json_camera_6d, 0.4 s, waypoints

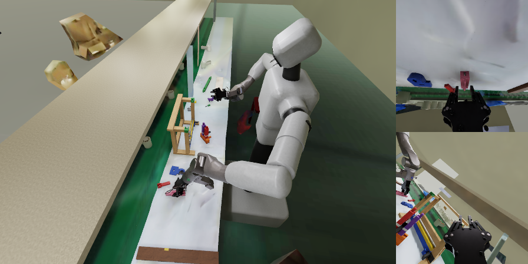R 93 -246 1167, -75 8 -65, -13 -99 3, 19. L -120 305 925, -51 63 59, 6 71 -70, 36. Camera 906, 0 -70 -71
{"right": {"position": [0.093, -0.246, 1.167], "rotation": [0.643, -0.106, -0.758, -0.132, -0.991, 0.027], "gripper": 0.019}, "left": {"position": [-0.120, 0.305, 0.925], "rotation": [0.861, 0.317, 0.399, 0.061, 0.713, -0.698], "gripper": 0.036}}

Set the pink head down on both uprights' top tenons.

{"right": {"position": [0.093, -0.246, 1.167], "rotation": [0.645, -0.106, -0.757, -0.132, -0.991, 0.027], "gripper": 0.020}, "left": {"position": [-0.125, 0.314, 0.934], "rotation": [0.862, 0.314, 0.398, 0.063, 0.712, -0.699], "gripper": 0.036}}
